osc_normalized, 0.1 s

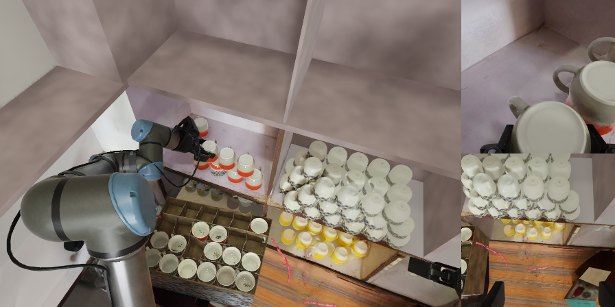R 368 -357 410, 48 2 -88, 1 -100 -2, 88. L 744 275 115, 48 -57 -67, -76 -65 0, 68. Camera 80 -20 1002, 59 19 -78, 30 -95 0

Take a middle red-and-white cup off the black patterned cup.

[0.000, 0.000, 0.000, 0.000, 0.000, 0.000, -1.00, 0.049, -0.002, 0.042, 0.003, -0.016, 0.054, 0.00]
